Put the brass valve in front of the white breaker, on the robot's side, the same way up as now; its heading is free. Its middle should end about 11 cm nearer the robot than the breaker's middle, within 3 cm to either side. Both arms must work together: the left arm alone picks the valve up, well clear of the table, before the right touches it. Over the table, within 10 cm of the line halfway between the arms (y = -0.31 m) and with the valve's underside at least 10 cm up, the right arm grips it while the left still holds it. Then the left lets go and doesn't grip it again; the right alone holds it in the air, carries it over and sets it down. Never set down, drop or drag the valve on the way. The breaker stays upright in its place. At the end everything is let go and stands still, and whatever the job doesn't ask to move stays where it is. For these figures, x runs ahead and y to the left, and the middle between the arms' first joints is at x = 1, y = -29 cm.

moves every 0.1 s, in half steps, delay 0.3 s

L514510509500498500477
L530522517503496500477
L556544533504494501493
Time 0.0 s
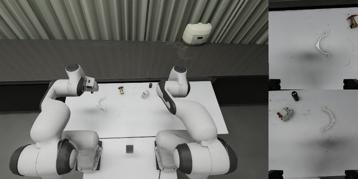C560 R567739378501600496600499499077e565650266 L418736383499600502600501498079e419652266

L570556541504492501510
L576560546503490500500
L574558546504490498500
L571556546506490499500
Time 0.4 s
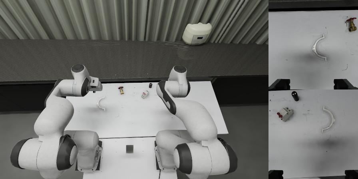C560 R567739378501600496600499499077e565650266 L425742387498600504600501502055e420649272

L572558545506490499500
L572560545504490501500
L568560546504492501500
L568562546504492501500
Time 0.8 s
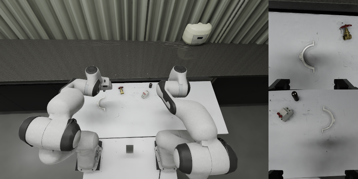C560 R567739378501600496600499499077e565650266 L440754396499600507600501509055e422646290

L568562546504490501500
L567562545504490501500
L565564547506490502500
L564568545507490501500
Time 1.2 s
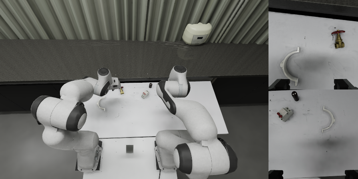C560 R567739378501600496600499499077e565650266 L455767404498599510599501516055e425646311

L565570544506492499500
L556568542504492501500
L548564540506490502500
L534554531506492502500
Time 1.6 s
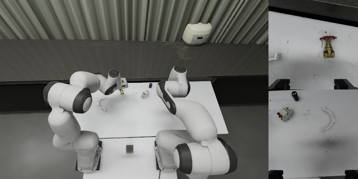C560 R567739378501600496600499499077e565650266 L469781413497599513597500523055e428653331

L522548521503494500500
L507528514
L502518510
L503506503
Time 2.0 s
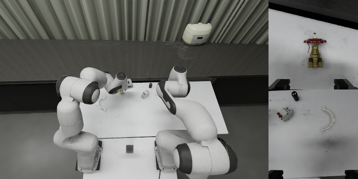C560 R567739378501600496600499499077e565650266 L477793419495599516596500528055e433661345

L502504501
hold
hold
hold
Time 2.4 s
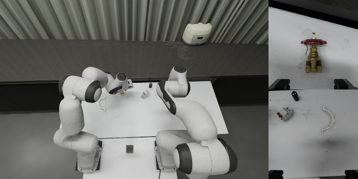C560 R567739378501600496600499499077e565650266 L478796420495599516596500529055e434664348

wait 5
L501522506
L501542511
L501542511
L499530510
L499518507
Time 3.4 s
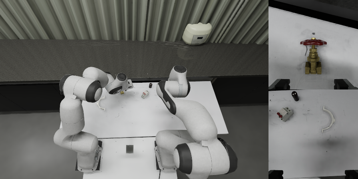C560 R567739378501600496600499499077e565650266 L478799421495599516596500529055e435665349

L499522504
L502524504
L499516504
L499510504
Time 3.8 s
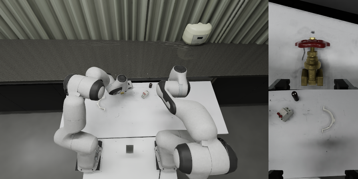C560 R567739378501600496600499499077e565650266 L478806422495599516596500529055e437670354

L500510503500500500488
L500512503500500500488
L500512503
L500508503500500500496
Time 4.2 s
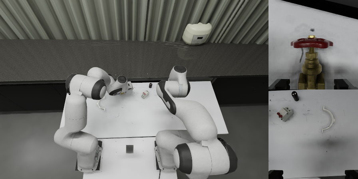C560 R567739378501600496600499499077e565650266 L478809423495599516596500529051e438672356

L499502502502500501491
L500500500502500501485
L501500498500500500492
L500500500498500499492
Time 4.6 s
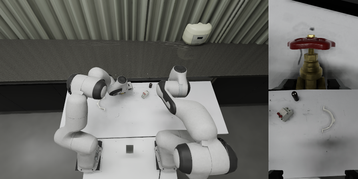C560 R567739378501600496600499499077e565650266 L477811424495599516596500529035e439674357

L498500499498500499493
hold
hold
hold
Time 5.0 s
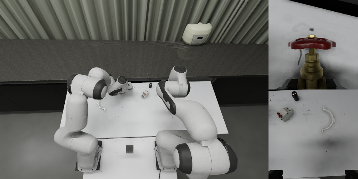C560 R567739378501600496600499499077e565650266 L478811424495599516596500529031e439674357

R483498502502492501500 L501484498500500500487
R465494502503486503500 L501468496
R451492503505476504500 L501450496503512500490
R453492503506470505500 L501444493503522500490
R458494504506470508500 L502448488501534498490
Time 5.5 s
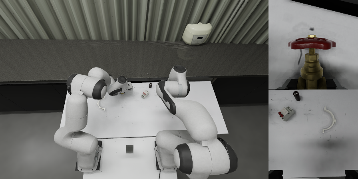C560 R565738378501600497600499503077e566650266 L478810423495599516596500529031e439673357

R459496502506468508500 L503448487503544497490
R457496501505468507500 L504448485503548497490
R456496502505468507500 L505450481503546497490
R456496502506468508500 L509452476503546497490
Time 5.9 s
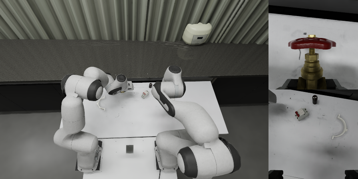C560 R556737379498600501597502524077e569650265 L479800421499598518600499509031e434666351

R456496505506470508500 L509452476504548495490
R456498502506470505500 L506454474503546497490
R456498502506468505500 L507456472503546497490
R455498504505468507500 L512456471503548497490
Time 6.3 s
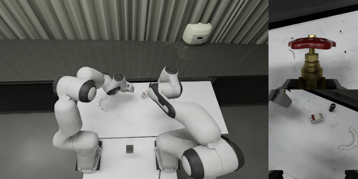C560 R547736380493600504588505547077e573650265 L481790417507598519596498473031e428661346

R456500505504468508500 L510458469503546497490
R455500507505468507500 L507460470503546497490
R455500507506468508500 L511460468503546497490
R455500504506468508500 L513460466503548497490
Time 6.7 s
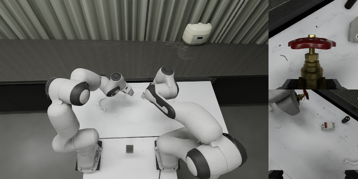C560 R538735380488599506574505567077e577650267 L484782411516597516581497441031e422656339

R458502504505468507500 L511462465503548497490
R456504505505468507500 L511464465503546497490
R455504507505470507500 L511466465503546497490
R455506507505470507500 L512466463504546498490
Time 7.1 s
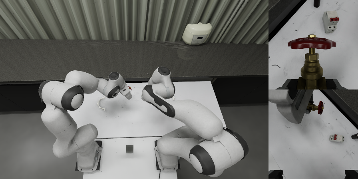C560 R528735381482598506556505583077e580649271 L487774404523597511555497416031e417652333

R456508505505468507500 L514466462503546497490
R456512505505468507500 L512470463503548497490
R459516505505468507500 L514470462503548497490
R461522504503474505500 L514472462501536498490
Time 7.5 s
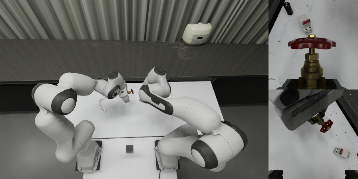C560 R519736381477597505535503594077e581647277 L489768396527596504522498403031e411651328

R465526505503482505500 L514472462501526498490
R478522505503490503500 L510480472503514500490
R489516504 L504486483
R497506503 L499494494
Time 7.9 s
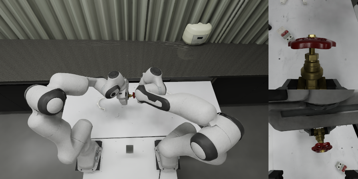C560 R511740382472596503514501599077e580645284 L493762387529596497492499400031e400653327

R499502502
hold
hold
hold
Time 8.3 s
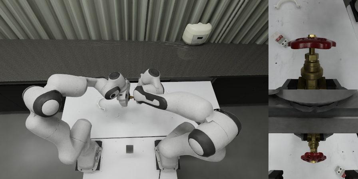C560 R509742382471596503512500599077e578645287 L494760384529596496488500401031e398653326

hold
hold
hold
hold
R492524501
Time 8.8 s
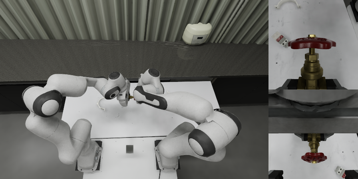C560 R509742382471596503511500599077e578645288 L494760384529596497488500401031e397653326

R486544501
R486546501
R490532502
R492520501
R493524499
R492524501
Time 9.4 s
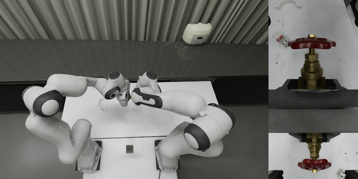C560 R507750383471596503511500599077e574644293 L494760384529596497488500401031e397653326

R496516502
R497512500
R497512500500502500488
R496514499500502500488
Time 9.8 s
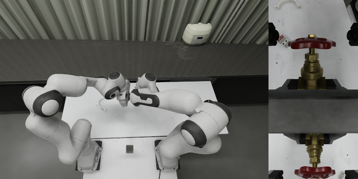C560 R505754383471596503511500599077e572643297 L494760384529596497488500401031e397653326

R496512499
R497506500500498500494
R500502500500498500489
R500500500500500500488
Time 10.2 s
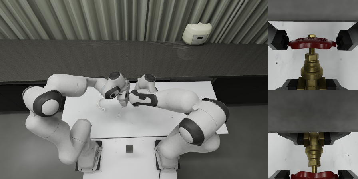C560 R505757383471596503512500599063e570643299 L494760384529596497488500401031e397653326

R498502499500500500491
R498502499500500500492
R498502499500500500492
hold
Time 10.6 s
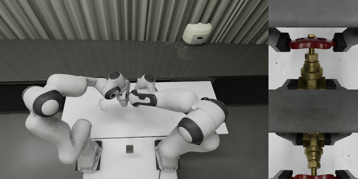C560 R505757383471596503512500599053e570643300 L494760384529596496488500401031e397653326

hold
R500500497500500500487 L500500500500500500526
L500498500500500500526
L500496500500500500522
R499496504 L497498497
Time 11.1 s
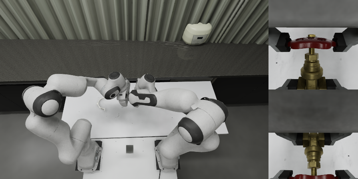C560 R504758383471596503512500599053e569643300 L494760384529596497488500401032e397653326

R500498503 L480476499
L465454502
R516510503499502502490 L438440503
R530522504 L426444501
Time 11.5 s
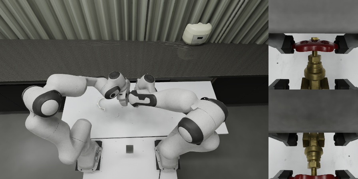C560 R504758383471596504512500599053e569643300 L494758384529596497488500401057e395653325

R553546508501502506490 L418452499
R562560510502504507490 L418456499
R565570510502504507490 L423466498
R558568509503504505490 L432472498
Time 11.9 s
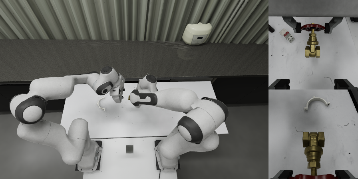C560 R509761383470595503513501599053e569643301 L481747386529596497489500401056e380658318

R548566509502504507490 L463488498
R543564507502504507490 L490498497
R536566510502502507490 L507504495
R534566510502502504490 L504504498
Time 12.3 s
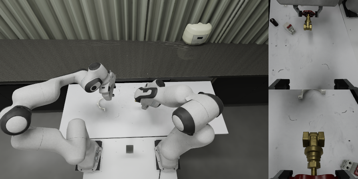C560 R522774385466594505516501599053e565644309 L467740386529596497489500401056e368664308

R530574507502502504490
R529578506502504504490
R523576506502504507490
R518572507
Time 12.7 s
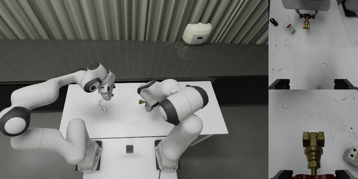C560 R530788386463593506518501598053e552648321 L466739386529596496488500401056e367664307

R506554505
R503542503
R500528500
R503520503
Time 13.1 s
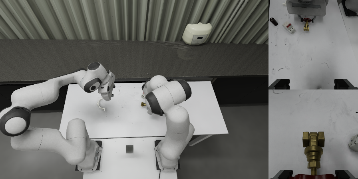C560 R535803387460591508520501598053e540656333 L466740386529596496488500401056e367664307

R502512501
R500508500
R500504500
hold
